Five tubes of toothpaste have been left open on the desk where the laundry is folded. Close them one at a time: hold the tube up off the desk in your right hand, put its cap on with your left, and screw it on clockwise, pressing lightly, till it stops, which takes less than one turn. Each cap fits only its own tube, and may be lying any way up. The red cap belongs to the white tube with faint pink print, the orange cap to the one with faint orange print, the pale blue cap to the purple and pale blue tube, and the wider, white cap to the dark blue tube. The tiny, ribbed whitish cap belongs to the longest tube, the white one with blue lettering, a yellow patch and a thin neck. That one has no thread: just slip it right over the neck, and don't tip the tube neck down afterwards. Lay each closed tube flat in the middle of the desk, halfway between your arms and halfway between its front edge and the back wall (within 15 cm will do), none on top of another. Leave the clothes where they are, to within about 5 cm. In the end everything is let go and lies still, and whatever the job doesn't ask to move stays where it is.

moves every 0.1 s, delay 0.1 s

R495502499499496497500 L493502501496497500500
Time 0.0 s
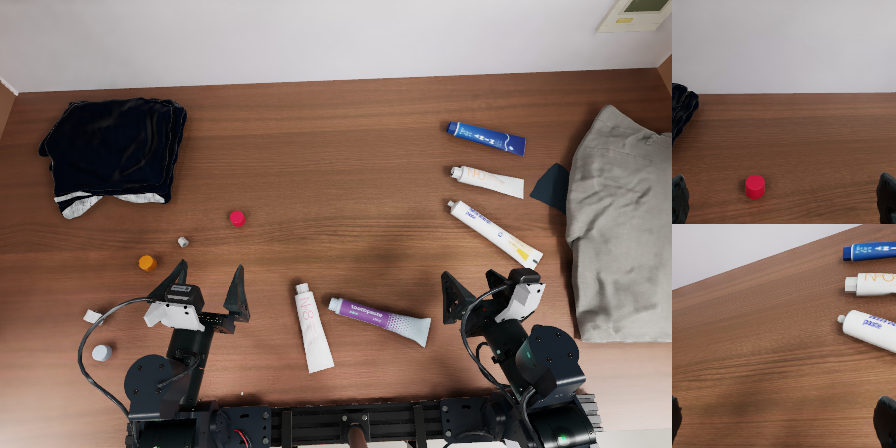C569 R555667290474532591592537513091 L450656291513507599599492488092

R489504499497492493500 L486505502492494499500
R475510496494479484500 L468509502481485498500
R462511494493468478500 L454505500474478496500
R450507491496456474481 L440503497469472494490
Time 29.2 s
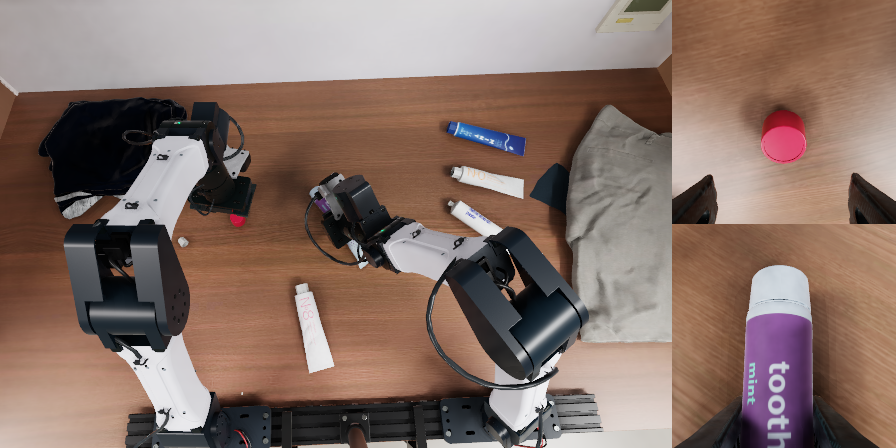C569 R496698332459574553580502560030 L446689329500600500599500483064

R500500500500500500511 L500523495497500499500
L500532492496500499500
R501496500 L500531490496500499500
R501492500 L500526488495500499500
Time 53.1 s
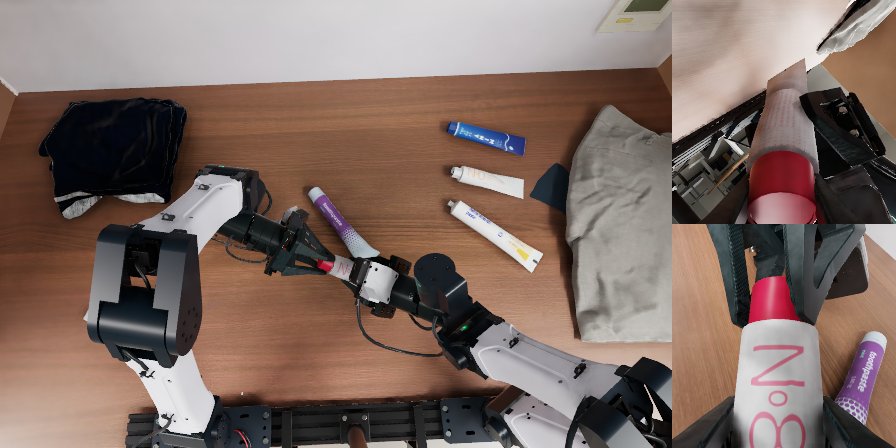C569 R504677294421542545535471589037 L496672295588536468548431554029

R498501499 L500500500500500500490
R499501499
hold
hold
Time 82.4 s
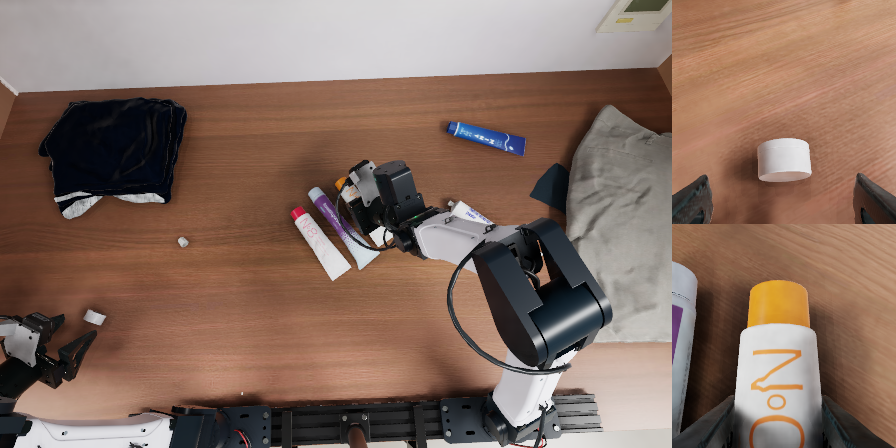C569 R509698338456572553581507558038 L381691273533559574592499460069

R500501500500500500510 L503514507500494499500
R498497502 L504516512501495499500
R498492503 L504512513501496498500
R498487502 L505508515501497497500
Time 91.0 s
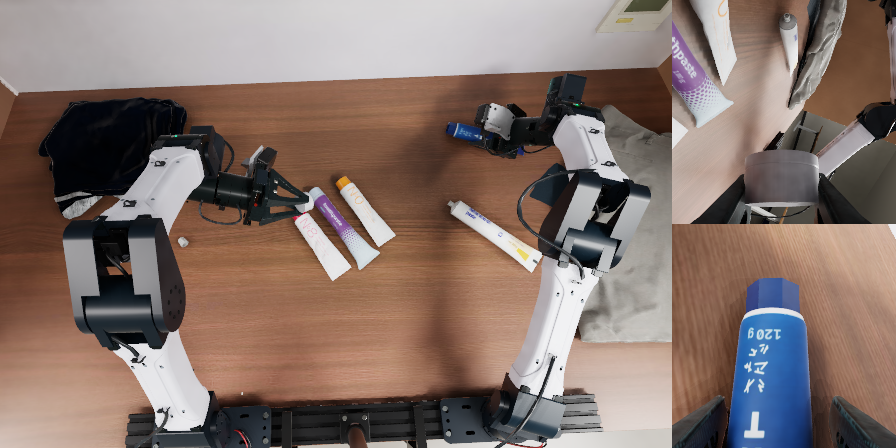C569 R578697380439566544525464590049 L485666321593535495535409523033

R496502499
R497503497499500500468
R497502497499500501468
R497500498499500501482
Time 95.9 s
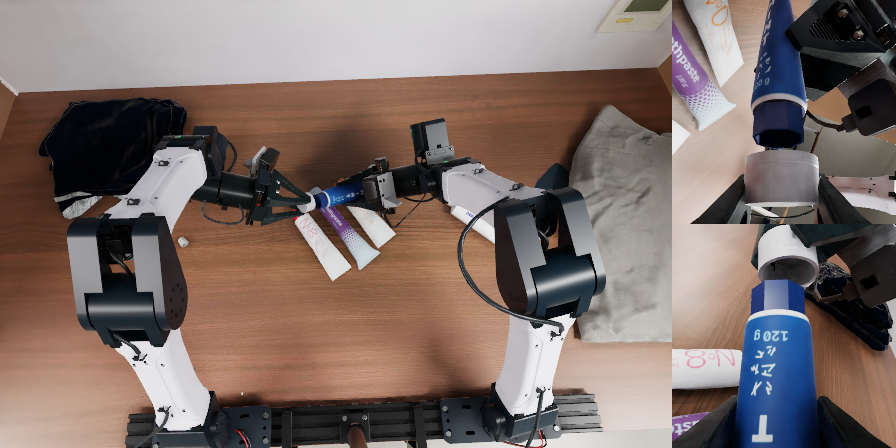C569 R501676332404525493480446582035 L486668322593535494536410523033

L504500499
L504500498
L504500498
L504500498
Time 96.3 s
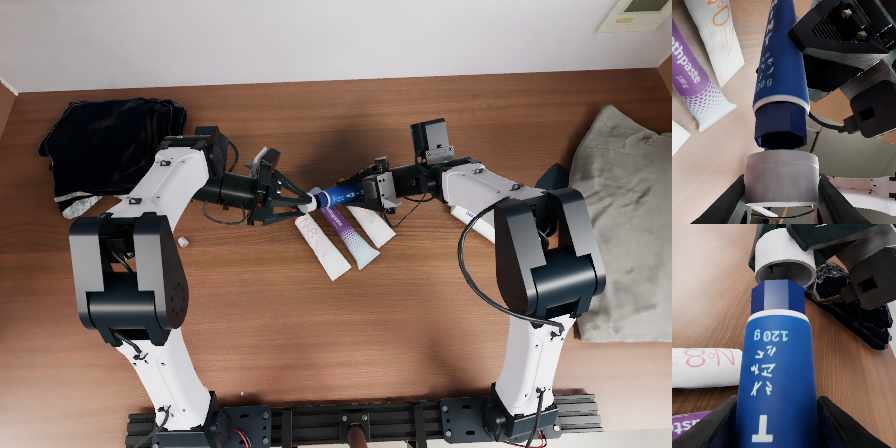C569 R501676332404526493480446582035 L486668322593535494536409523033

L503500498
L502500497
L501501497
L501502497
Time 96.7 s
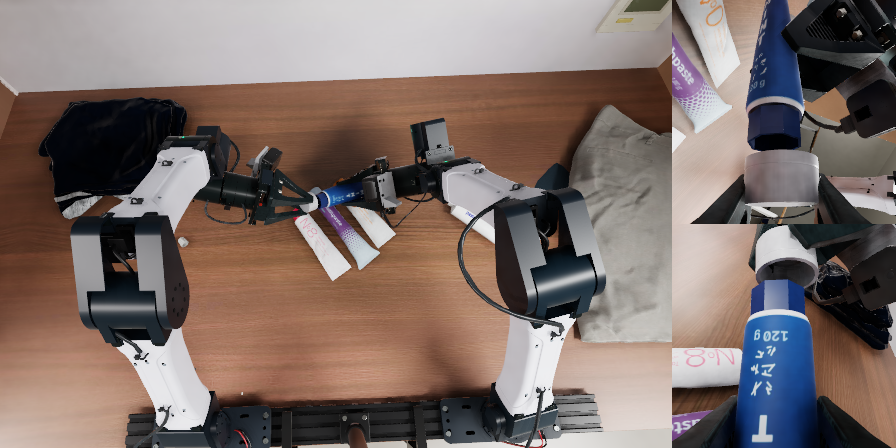C569 R501676332404526493480446582035 L487667322594534494535409523033

hold
hold
hold
hold
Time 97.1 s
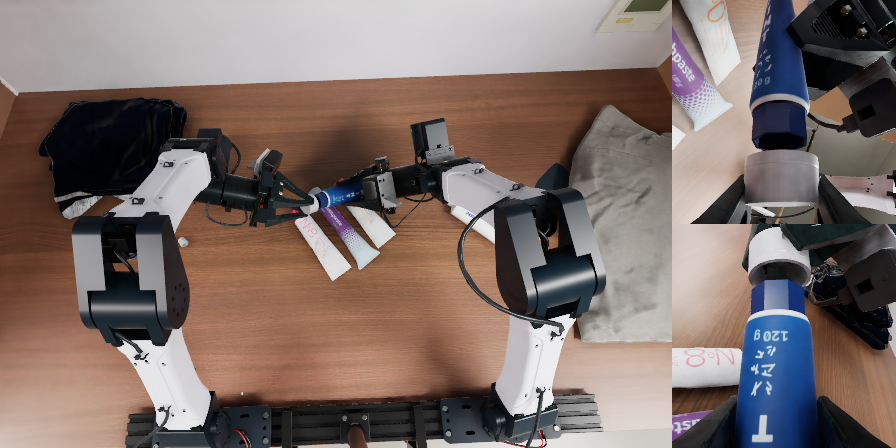C569 R501676332404526493480446582035 L487668321594534494534409524033

L501499502
L502500503
L503500504
L504501504
L504501505
L504502505
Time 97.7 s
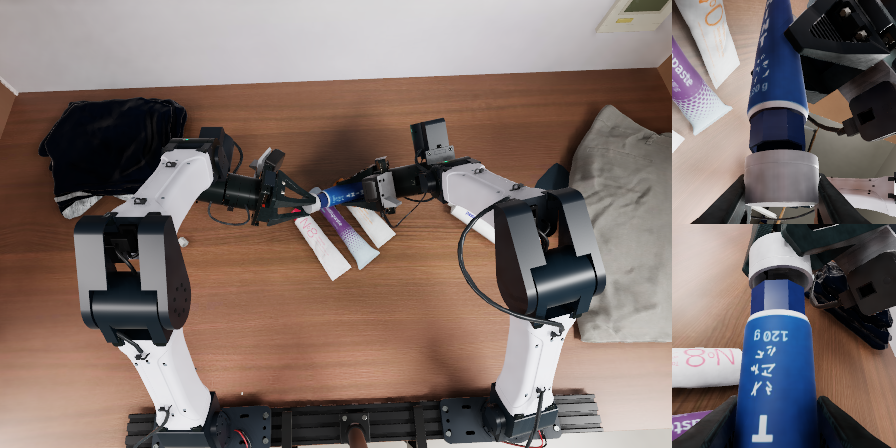C569 R501676332404526493480446582035 L488668322594534494534409523033

L505503505
L506504506
L505503505
L505503505
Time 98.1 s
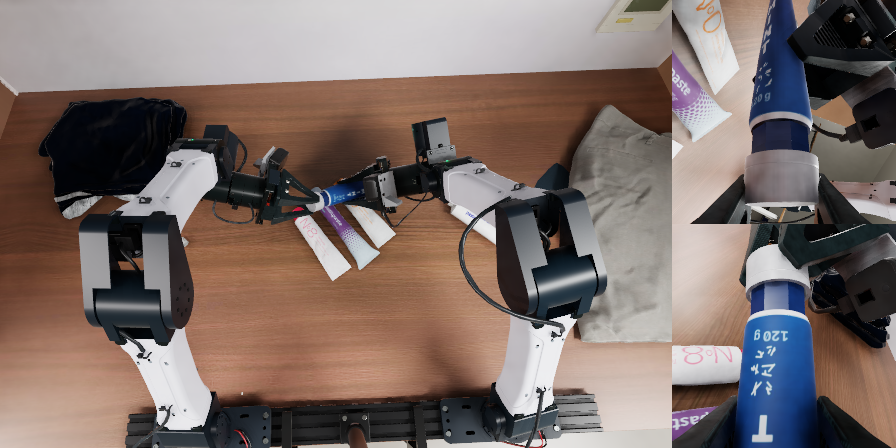C569 R502676332404526494480446582035 L490669323594534494534409523033

L506503505
L505503505
L505503505
L506503505
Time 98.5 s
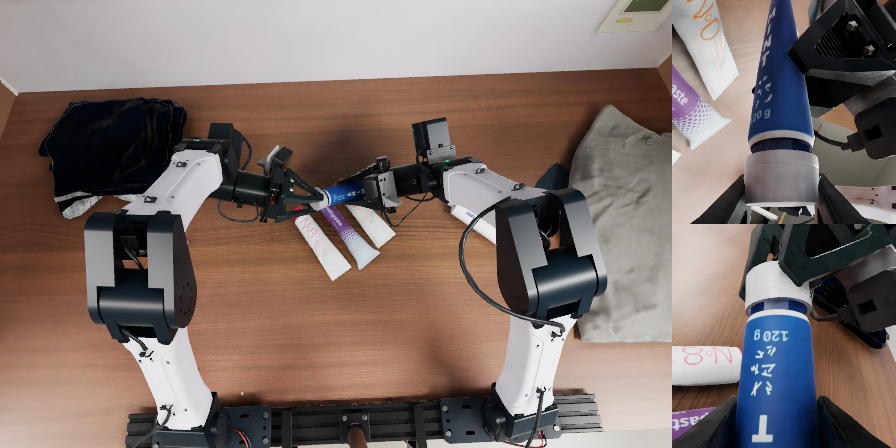C569 R502676332404526494480446582035 L492670324594534494535409523033

L506503505
R498500498 L504502503
R497500497 L503502502
R497500497 L503502502
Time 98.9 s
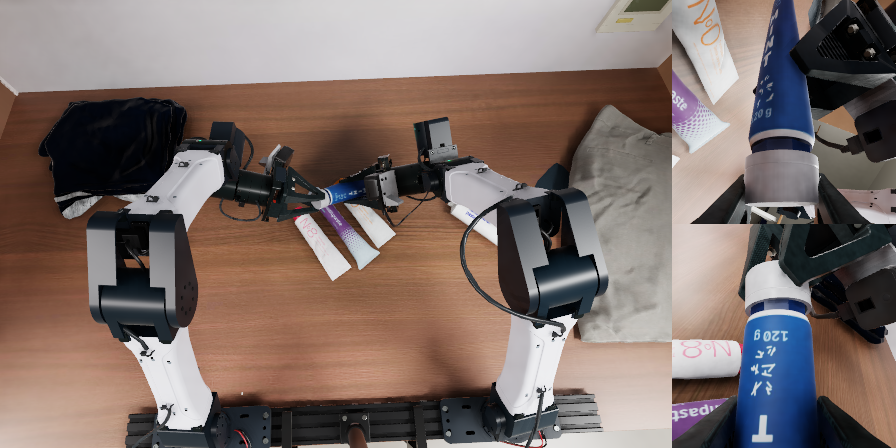C569 R503676333404527495481446582035 L492670325594534494534409523033

R497500497 L503502502
R497500497 L503502502
R497500497 L503501502
R497500497 L503501502
R497499497 L503501502
R497499497 L503501502
R497499497 L503501502
R497499497 L503500502
R497499497 L503501502507505504490
R497499496 L503501502513510507490
R497499497 L503502503520514511490
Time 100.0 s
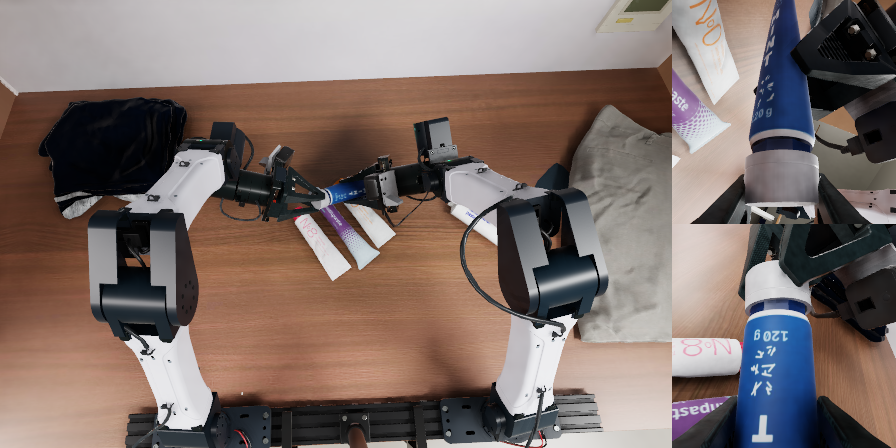C569 R503676333404527495481446582035 L492671325594535493535409523033

R497499497 L504504504526516512490
R498500498 L503504504528516514490
R498500498 L503504504527515514490
R497499497 L502503504527514515490
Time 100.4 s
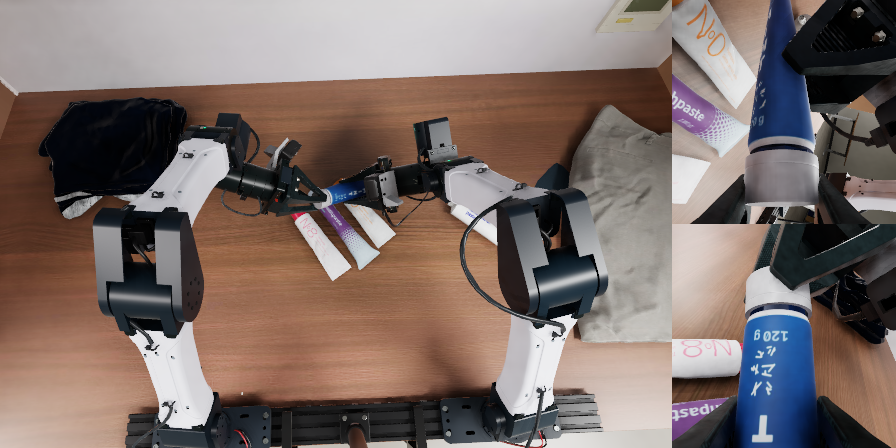C569 R503676333404527495480445581035 L493671325589545489545411502033

R497498497 L501501503527514516490
R497497496498498502490 L501499502528514518490
R497496496498498503490 L500498501528514519490
R497496496498498503490 L500497501528514518490
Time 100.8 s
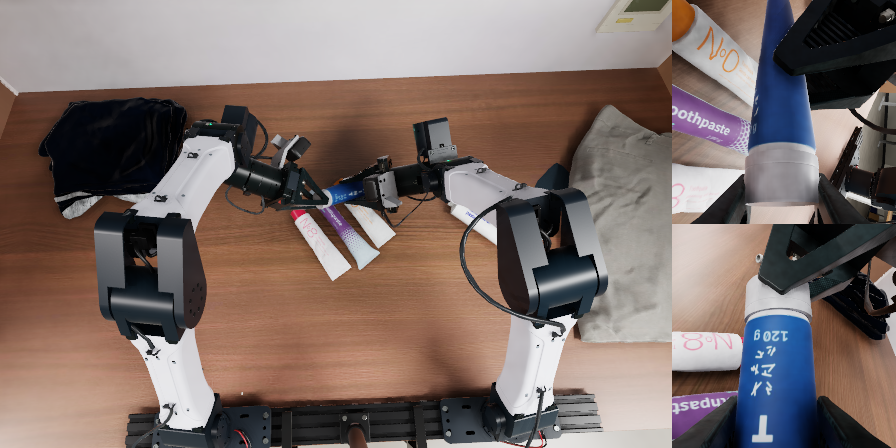C569 R503677333404529496480445581035 L493673326580560491556421474033

R497495496498498503490 L500497501528514517490
R496496496498498503490 L499497501527514516490
R496496496498498503490 L498497500526514516490
R496496496498498503490 L499496500526514516490
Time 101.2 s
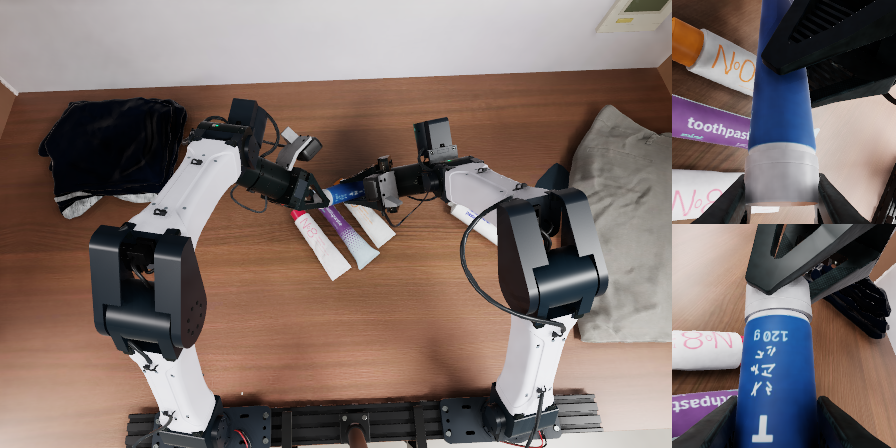C569 R503677333404529496480445581035 L493674326569572498561439450033

R496495496498498503490 L499496500526514516490
R496496496498498503490 L498496500526514516490
R496496496498498503490 L498496500526514516490
R496496496498498503490 L499496500525514516490
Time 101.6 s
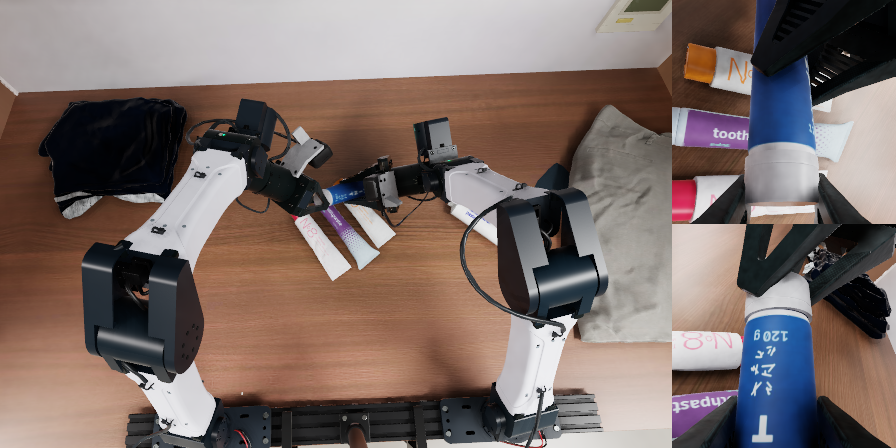C569 R503677333404529496480445581035 L492674326561579507561459433033

R496496496498498503490 L498496500525513517490
R496496496498498503490 L499496500525513516490
R497496495498498503490 L498495500525514517490
R497496495497498503490 L500500500500500500490
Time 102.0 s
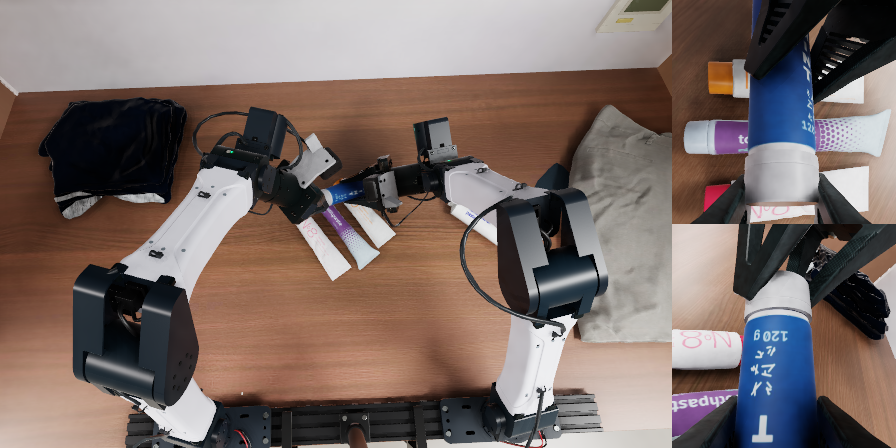C569 R503677333404529496480443580035 L492674327549584521556488418033

R497496495496498503490 L500500500500500500490
R497496495496498503490
R498496496497498503490 L502500501
R498496496497498503490 L502500501
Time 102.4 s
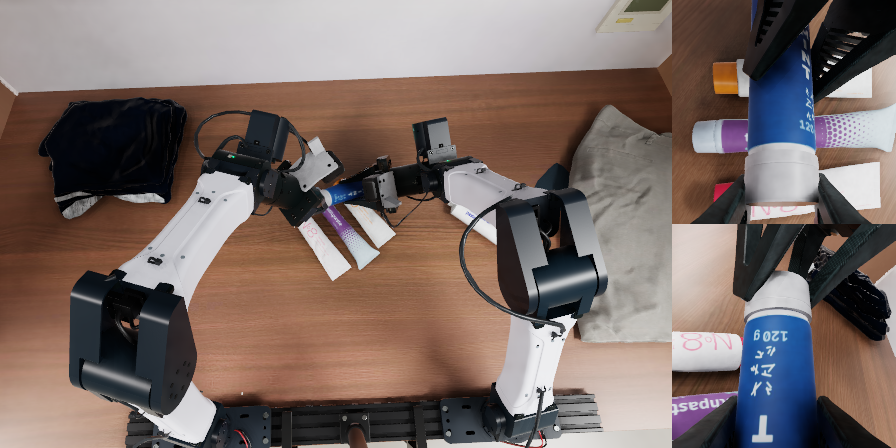C569 R502677333404529496480444580035 L492674326549585521556488418033

R498496497497498503490 L502500501507504504490
R498496497497498503490 L501500502513508508490
R498495496497498503490 L500499501518511513490
R497493496497498504490 L499496500521513516490
R497493495497498504490 L499495500516511513490
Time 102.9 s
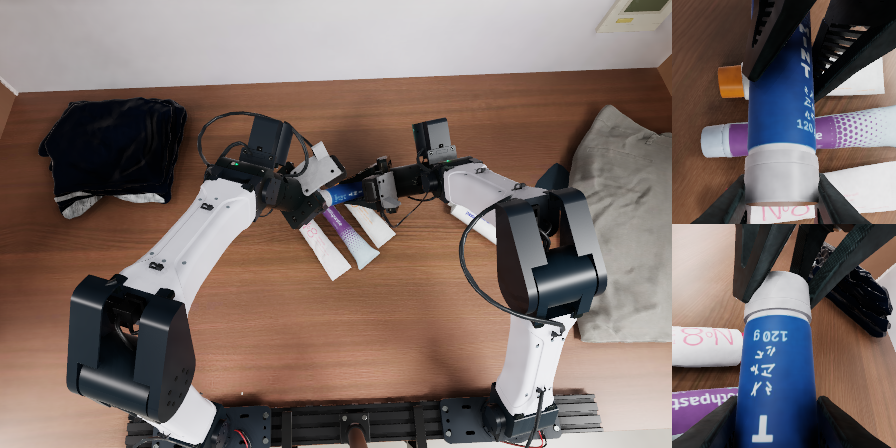C569 R503678333405530497479444580035 L492675327546585527552499415033

R497493495497498504490 L499496500510508509490
R498494496498498504490 L500497500506505506490
R498494496497498503490 L500497500506505505490
R498495495497498503490 L500500500500500500490
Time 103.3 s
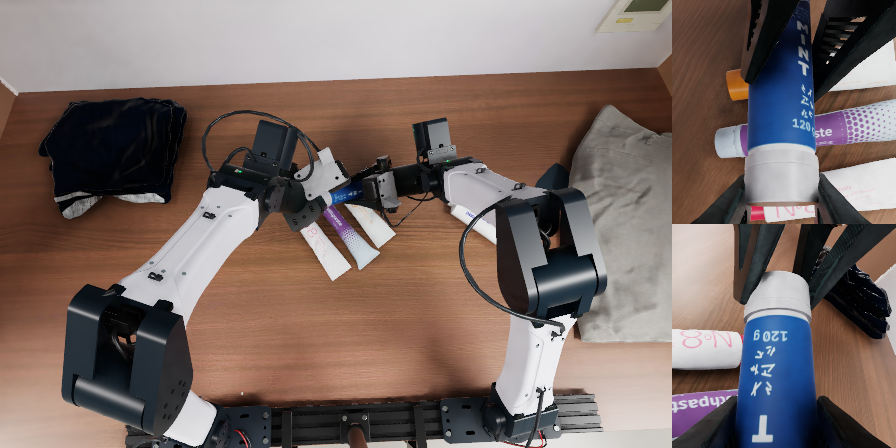C569 R503678333404529496480444580035 L491674327542585531549507413033

R498495496497498503490
R498495496497498503490 L500499500
R498495496498498503490 L499498500
R498495496498498503490 L499498499
R498495496498498503490 L498497499
R498495496498498503490 L497496499
R498495496498498503490 L497496498
R498495496498498503490 L497495498
R498495496498498503490 L497495499
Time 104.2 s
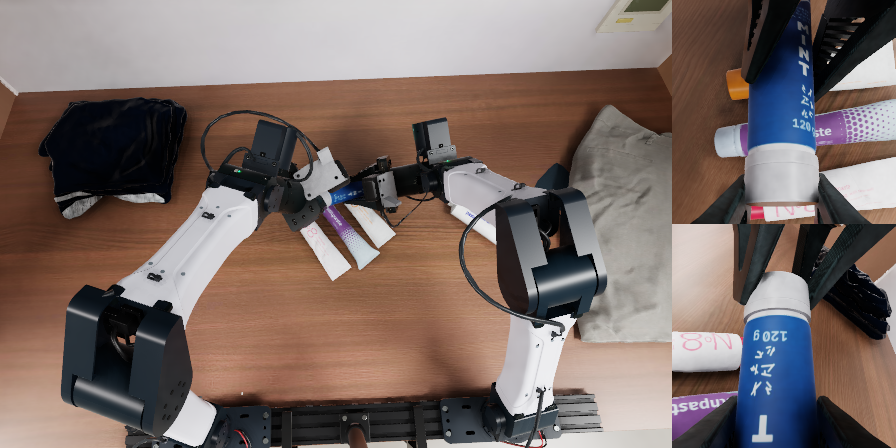C569 R502677333404529496480445581035 L491674327543585530549506413033

R499496497499498502490 L497496499
R499497497 L497496499
R499497498 L497496500
R499496499 L497496501
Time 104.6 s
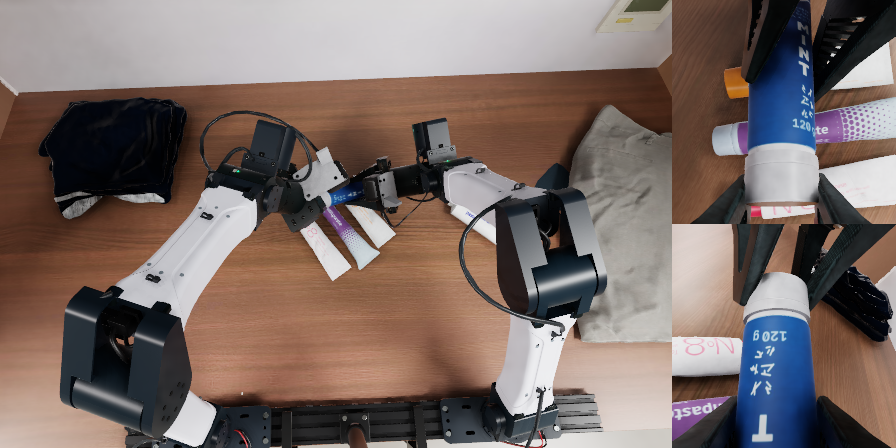C569 R502677333404528495480446582035 L491674326543585530549505413033

R499497499 L497496501
R499496499 L497496501
R498496499 L497496501
R499497499 L497496501
R499497499 L497496501509504505490
R499497499 L497495502515507509490
R499497499 L496495502520510514490
R499497500 L500500500500500500490
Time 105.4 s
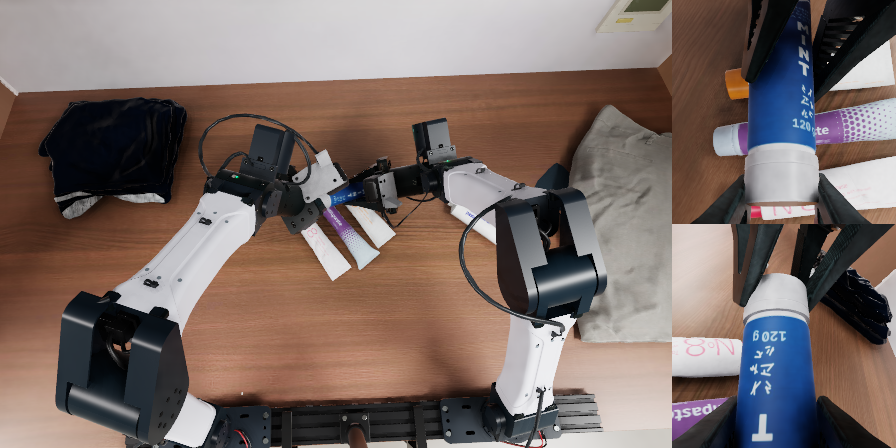C569 R502677332404527495479444580035 L491674326543584533550508414033

R499498500 L500500500500500500490
R499499501497501500490
L500501502
L500501502
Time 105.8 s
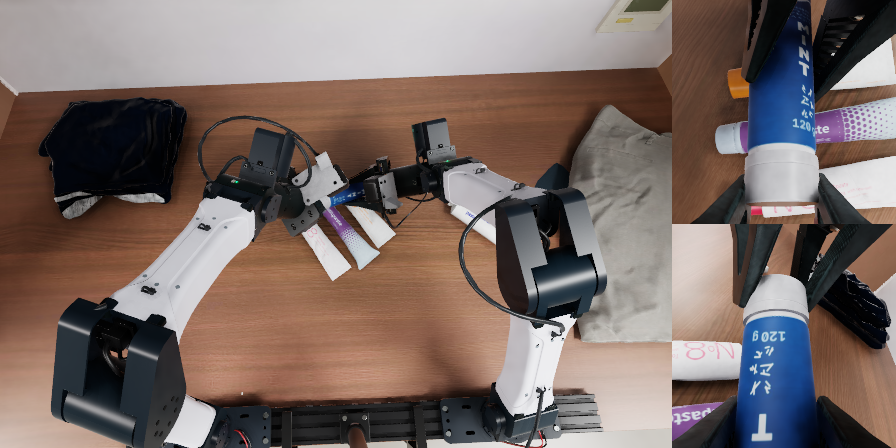C569 R502676332404527494479444580035 L491674326543584534550509414033

L501501502501501500520
L501501502501501500520
R501502503 L500501501501501501513
R510510514504507493490 L496500501
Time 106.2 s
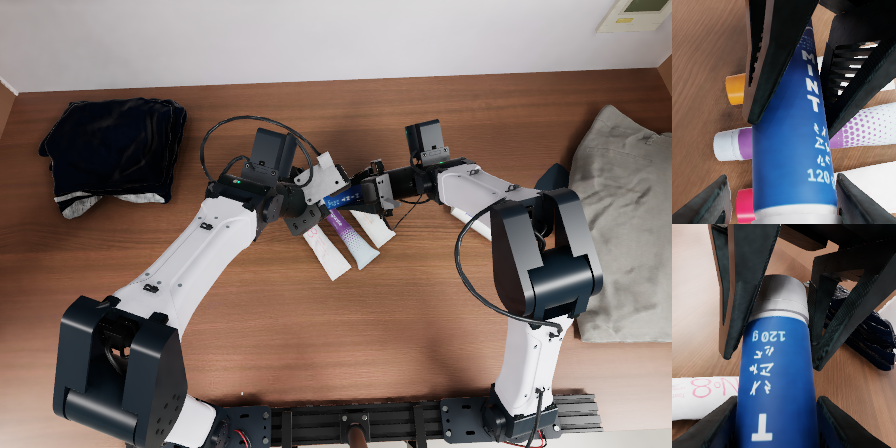C569 R498673328403519486478448582035 L492674326544583534549509413051

R513513518506508492490 L496500501
R512514517505508491490 L496500501
R509513514505507492490 L496500501
R505512511505505492490 L496500501
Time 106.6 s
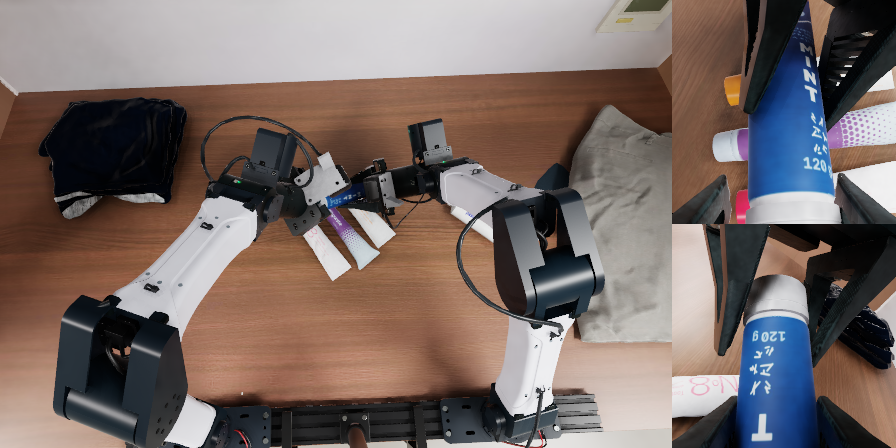C569 R500673329403520488480447583035 L492674326544583534549509413051

R502510507504504494490 L492498499
R501507505503503495490 L489496497
R501504503501502497490 L471494493496492501500
R500502501 L453490490492486500500
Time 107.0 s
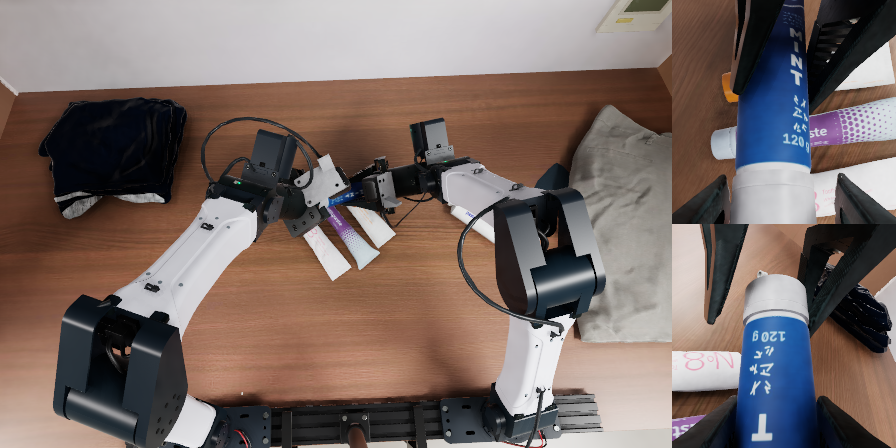C569 R501676332404526493479445581035 L490675324542585532549508413051

R494499497497502496490 L434496499484469499500
R488497493494503492490 L427503509478456499500
R476492485486511482490 L425511513473447499500
R463485475481518473490 L425514518473442500500
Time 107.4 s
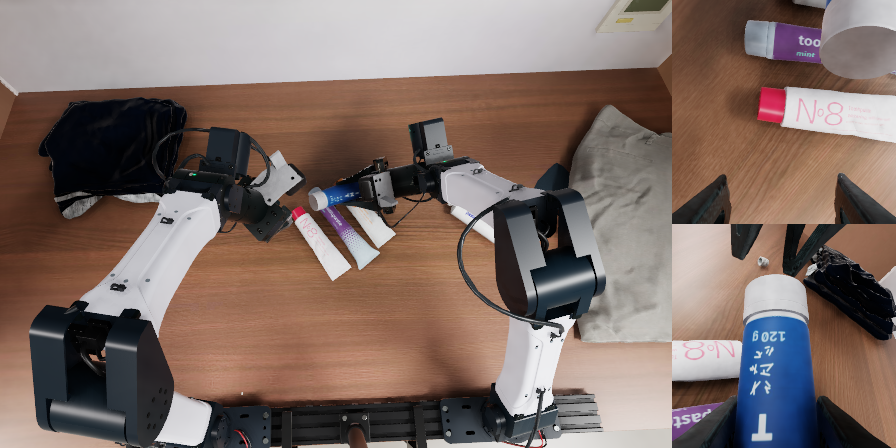C569 R500677332405532495479449583035 L470677322532592524573493432051

R461482468477531469490 L424517510472439502500
R467487469476543467490 L423517506472437503500
R478505478477556471490 L422515499473436505500
R486519489480564475490 L422515494474436507500
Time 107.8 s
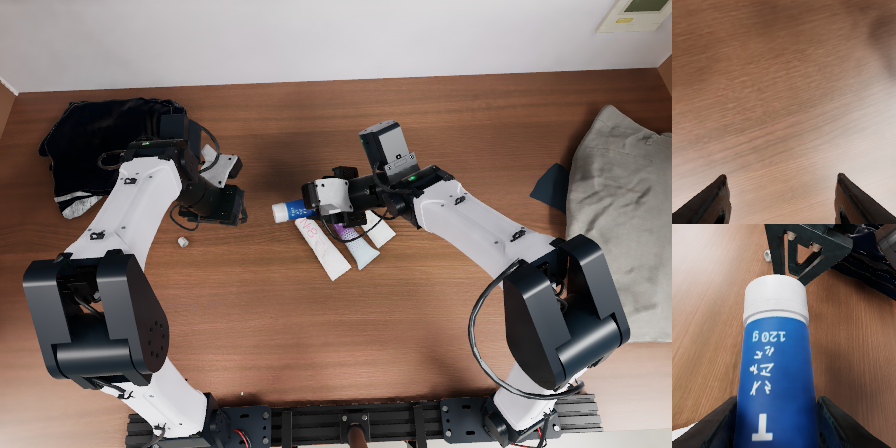C569 R483667319421561511490470595035 L442686323519598504598481499051

R490536497485571484490 L431512489476442508500
R492543504492574491490 L439511488479448509500
R495549502499574501490 L457506492485463507500
R498558501504573508490 L471502496491474506500
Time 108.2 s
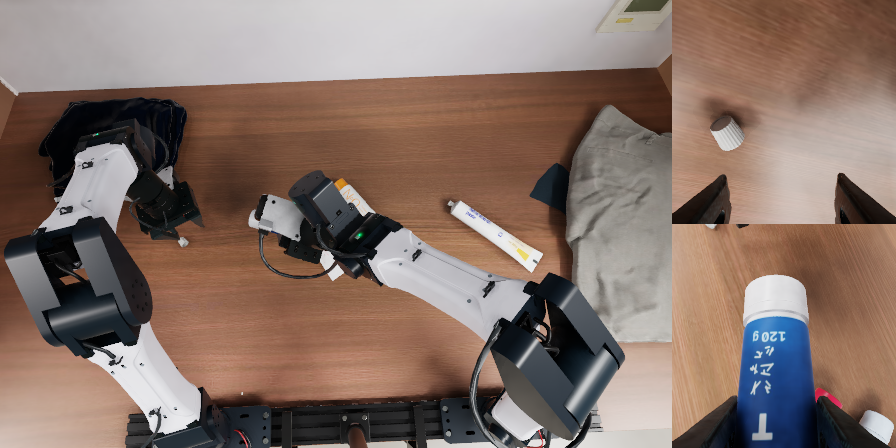C569 R473673314442570541537477590035 L424690318515598487587492548051

R511568500502556506490 L484498500496485505500
R522566503501540503490 L491497502498491504500
R525546508502526501490 L494497503499495503500
R520531507502517499490 L494497503499496502500
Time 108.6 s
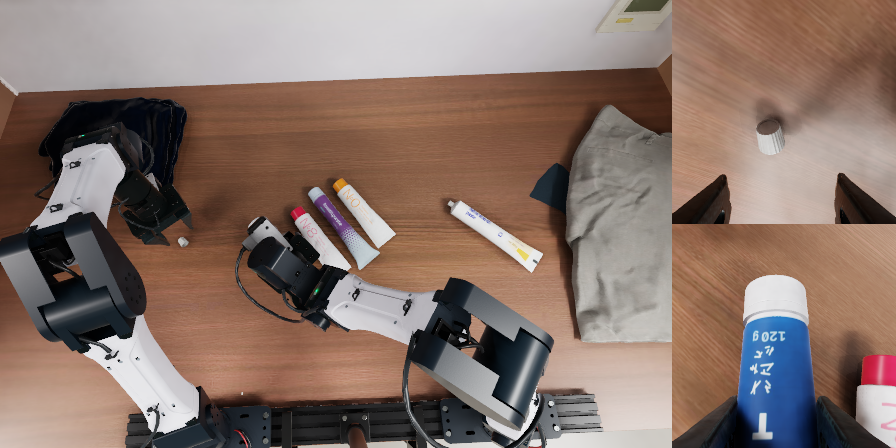C569 R470690312462566565574480564035 L420691317515598485579497561051

R515522503501510498490 L494497503499497502500
R512519501501507498490 L495497503500497502500
R511518500500506497490 L496499502
R512518499500505497490 L497499501
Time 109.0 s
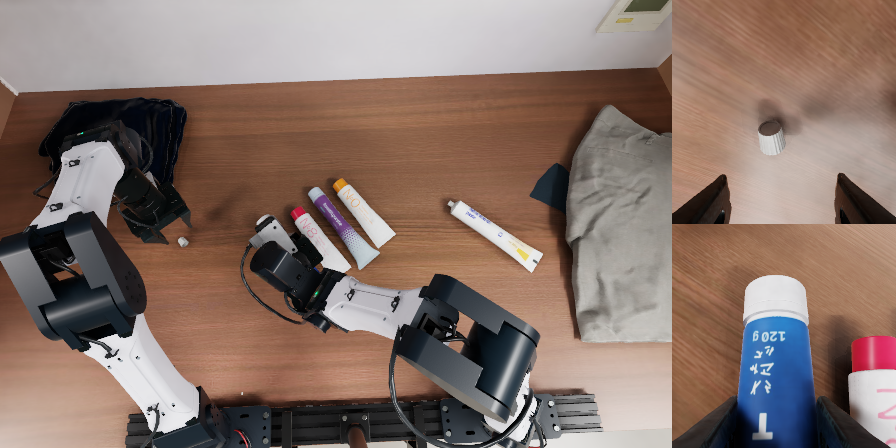C569 R471693314466564569579480558035 L420691317514598484578499563051

R511517499500505497490 L498499501
R511516499500504497490
R511516499500504496490
R510514499500504497490
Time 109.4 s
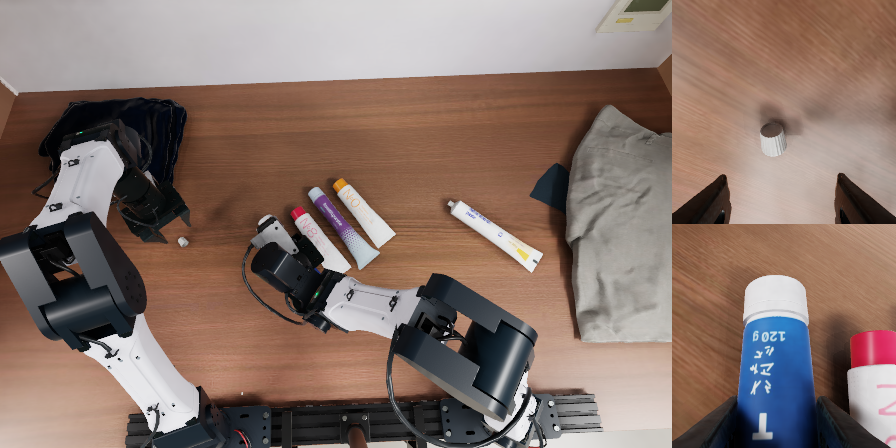C569 R472695314467564569580480556035 L419690318514598485577499563051

R506508499500503498490
R502502500
hold
hold
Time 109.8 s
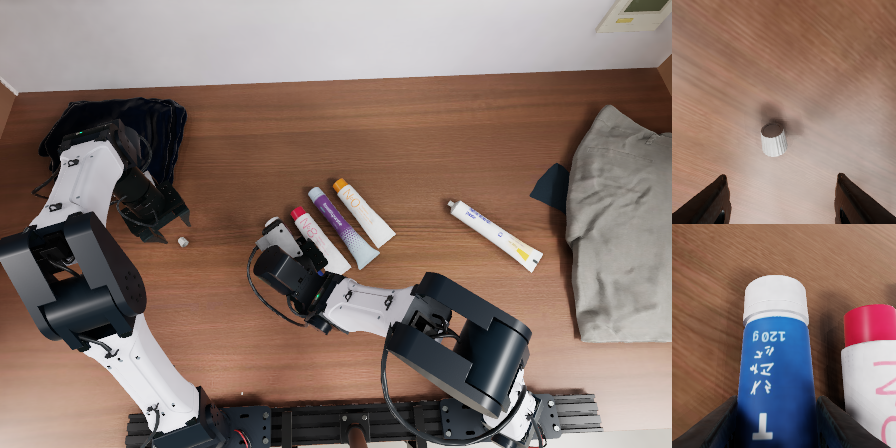C569 R474697314471565570582478554035 L419690318514598485577499563051

hold
hold
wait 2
R499500499500499500514 L501505497499499500500
R499500499500499500514 L501509494499498500500
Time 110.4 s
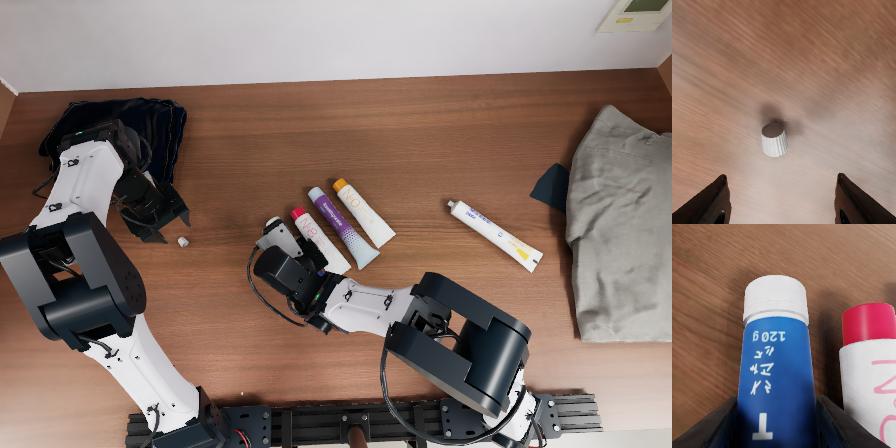C569 R475697314471565571582478553036 L419690318514598485577499563051

R499500499500499500511 L502519490498497499500
L504529486497496499500
R500496499 L505527487497497499500
R500492499 L506523488497498499500
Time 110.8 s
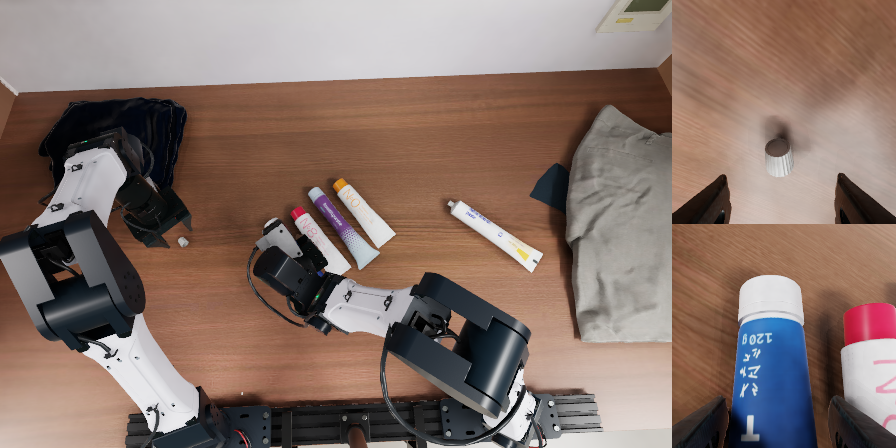C569 R474697314471565571582478553048 L419696316514598485576500565051

R504473498499499499500 L505516491497499499500
R508453498 L505512492
R526442513498497498500 L504509494
R541439529497496498500 L504507494
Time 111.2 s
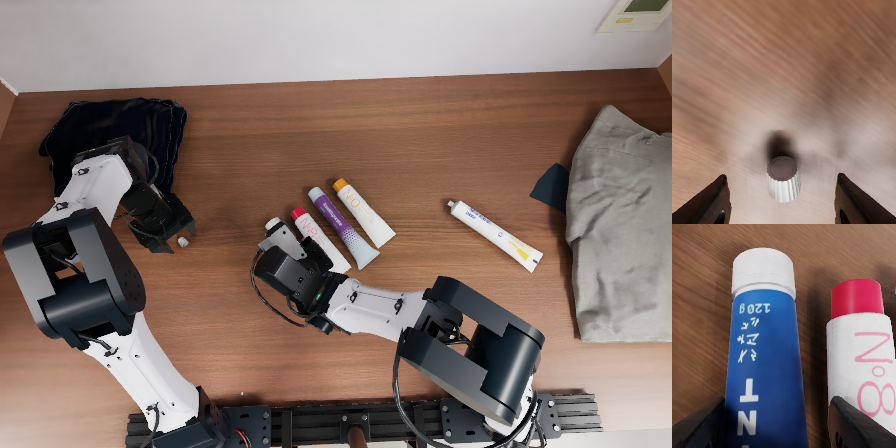C569 R479695311476570567580475555048 L419699315514598484575500566051

R558451537494494496500 L504506494
R564463536493492495500 L504506494
R564471525492488497507 L504506494
R565475516491485498507 L503504495
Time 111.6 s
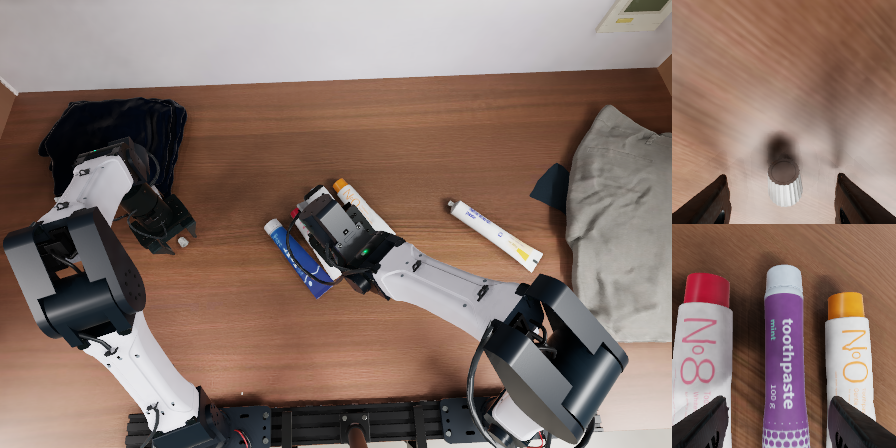C569 R501683322482578561578474556049 L420700314514598483575500566051

R568480507490483500506 L502502498
R570487501489482501500 L502501499
R569495495490482505500
R567500492491481508500
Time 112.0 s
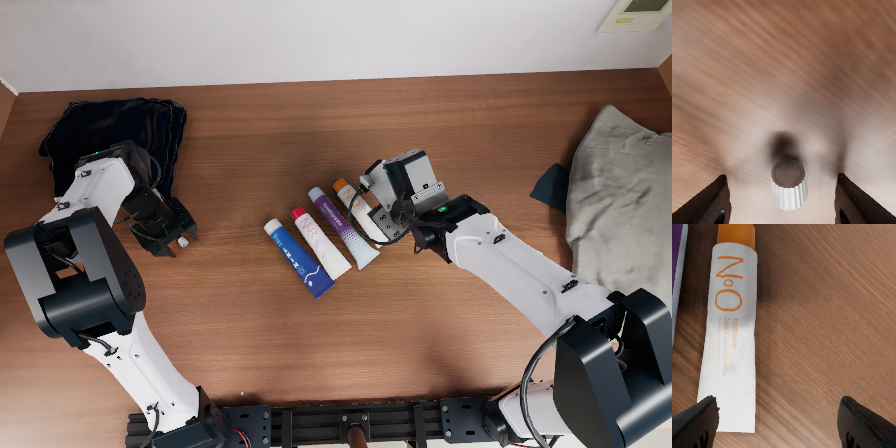C569 R528679327482586548574480564057 L420701313514597482575501566051

R565506489494481512500
R562509489497481516500
R559512487502482520500
R558516486506483523500
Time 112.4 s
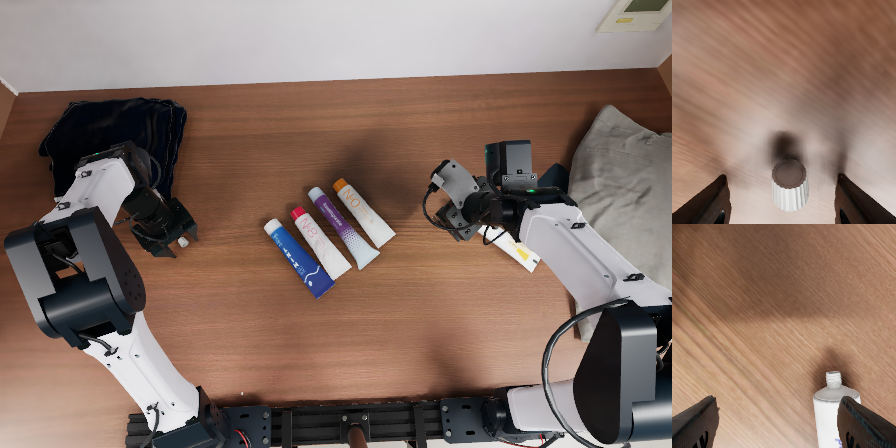C569 R556683326471587539571493570057 L420701313515597482575501566051

R547516484508486522500
R536510484512488520500
R516500488512489516500
R504496492510491512500
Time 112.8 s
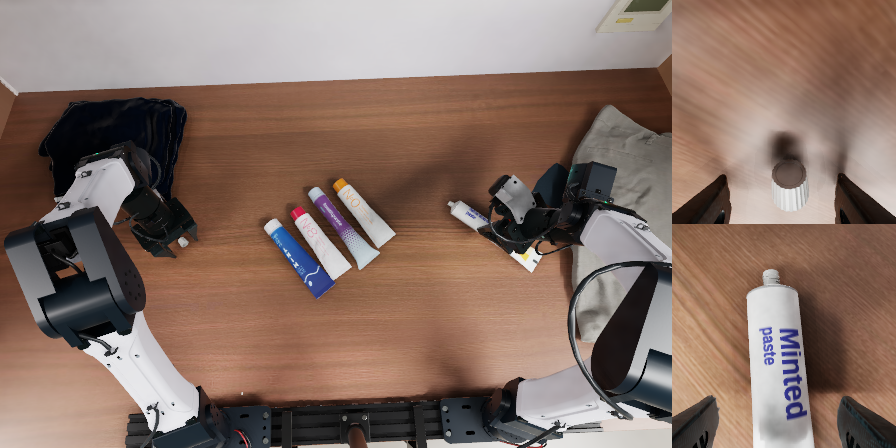C569 R577689322454579541568501573057 L420701313515597482575501566051

R495495495507493509500
R493496496505495507500
R495498495502497506500
R496499495501498505500
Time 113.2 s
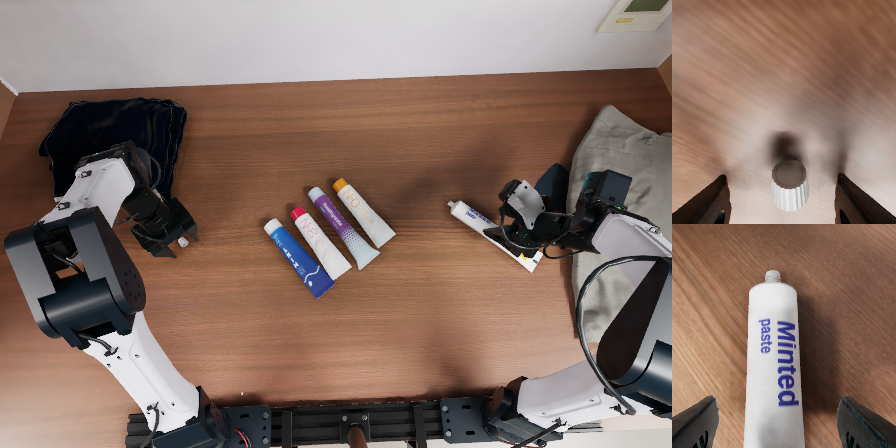C569 R577688322448574543564499577057 L420701313515597482575501566051

R496499495501498505500
R496498495501499505500
R497499496500499504500
R497499497
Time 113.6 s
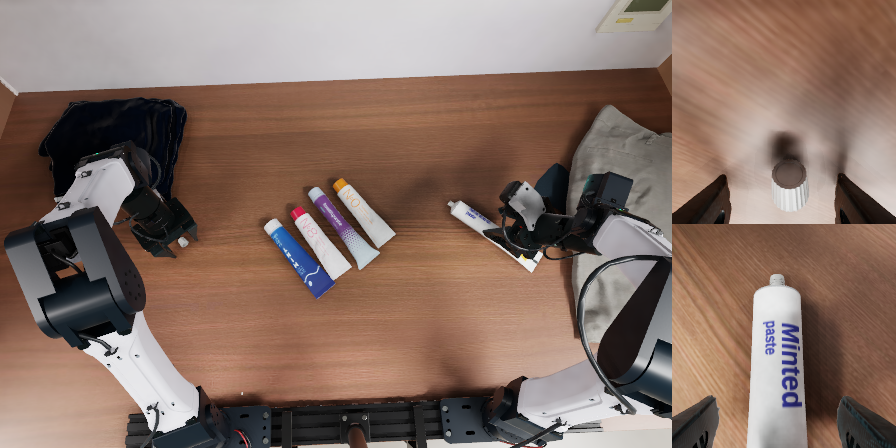C569 R577688321446572544563500578057 L420701313515597482575501566051

hold
hold
hold
hold
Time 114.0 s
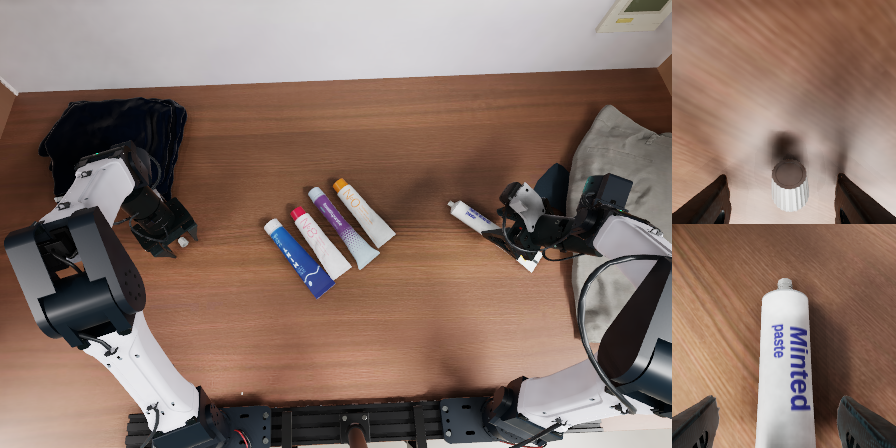C569 R576688321444571543562501578057 L420701313515597482575501566051

R498505504 L499499503
R495509507 L498498506
R489520512 L497498506
R484527514 L497499507
R483527510 L498499507501500500460
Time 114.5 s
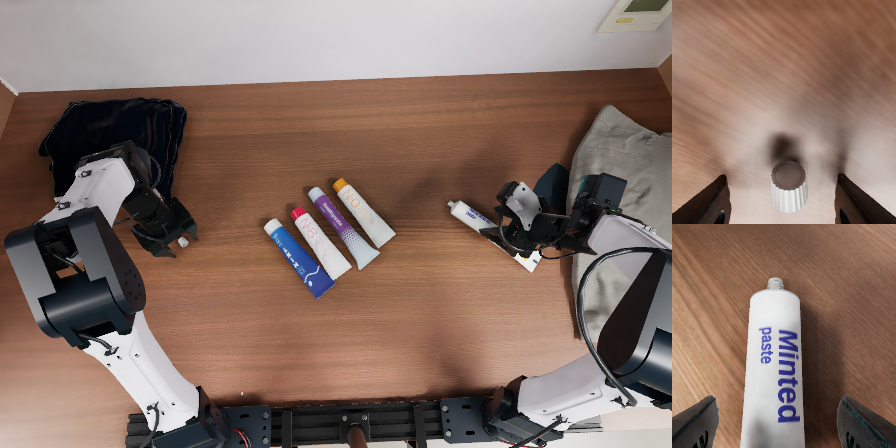C569 R575693325444570545561498579057 L420701314514597482575501566051

R487523505496501501500 L498499507501500500460
R493514504497502500500 L498499507501500500480
R495509503 L498499506501500501494
R497505502 L498498504501500500495
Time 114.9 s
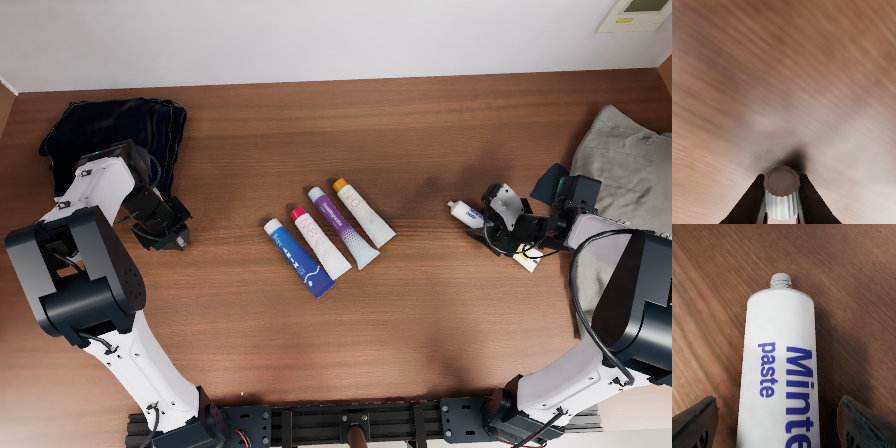C569 R572698326443570543561501579057 L420701315515597483575500566016

R498504502 L499499503500500500495
R498503501 L499495502500500500504
R498503501 L500491500
R499503502 L497485505502500512500
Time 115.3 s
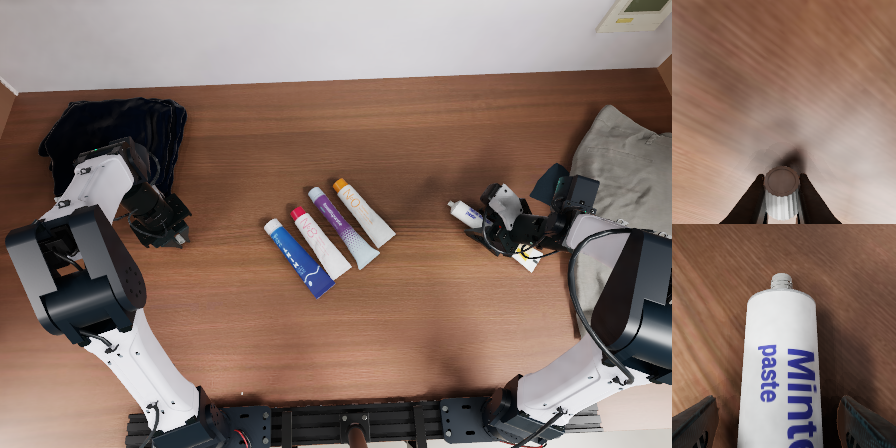C569 R571698326443570543562502579057 L420700315515597483575501566016

R499502501 L494480511505500525500
L492478519512498541500
L491474524518495553500
L492466521525489556500
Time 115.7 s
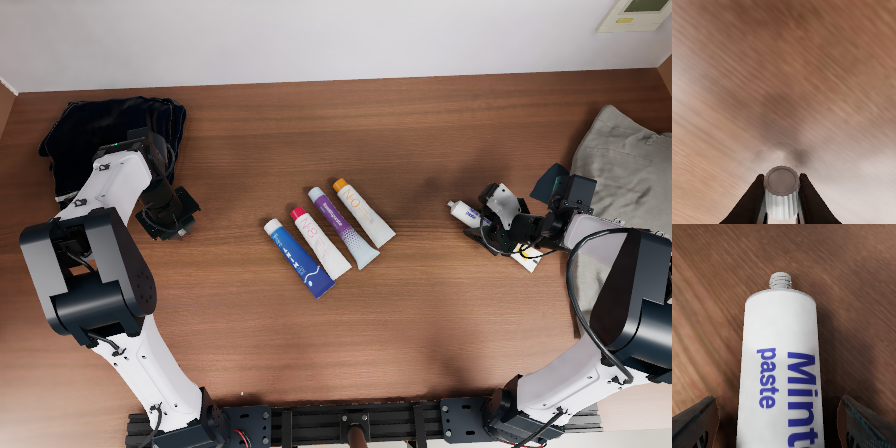C569 R571699326444571543562502578057 L419698321490599491574514566016

L491461517530485556500
L495454510537481552500
L500448507544480549500
L504470499543481540500
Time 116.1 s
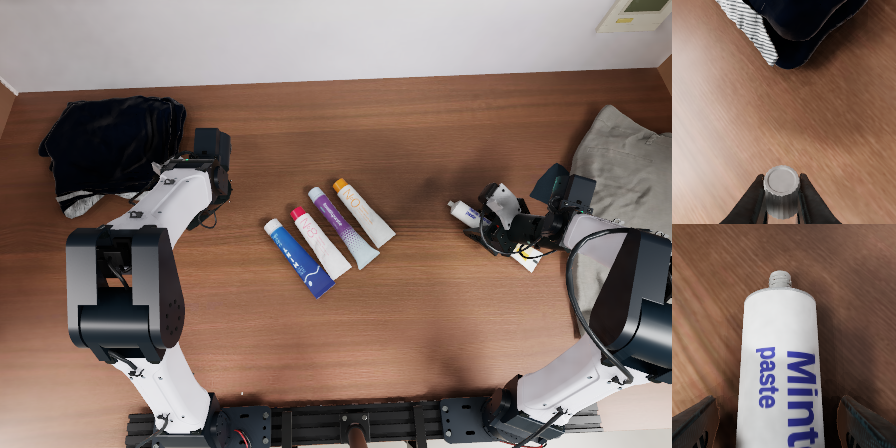C569 R571699326444571543563502578057 L423692332442579520557522579016

L506494493541483534500
L498518484525487523500
L493537477508491515500
L490533477500494509500
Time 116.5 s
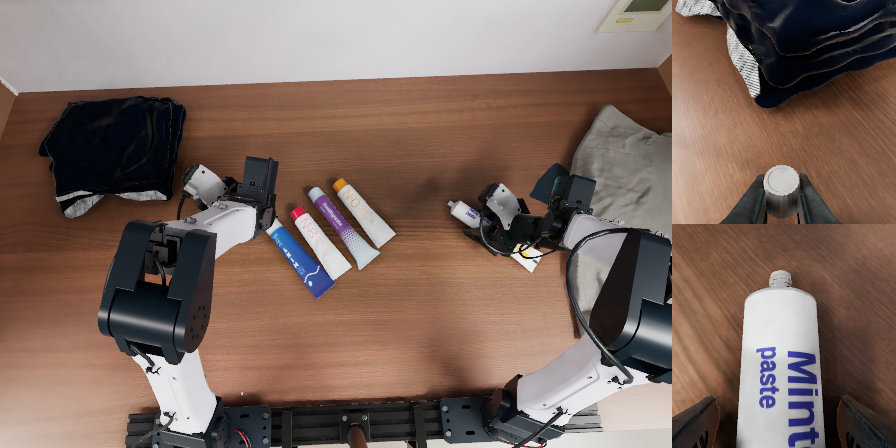C569 R571699326444571543563502578057 L427695334419546537542500591016

L492522483500496506500
L494510487500497505500
L495506488499498504500
L496503489499499504500
